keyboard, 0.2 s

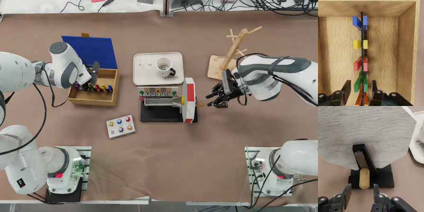R 244 911 341, -67 73 -12, 2 18 98, 40. L -405 966 454, 0 100 1, -6 1 -100, 37. Camera 1046, -1 95 32, 100 1 0

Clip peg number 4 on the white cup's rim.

R> x1 L> x4
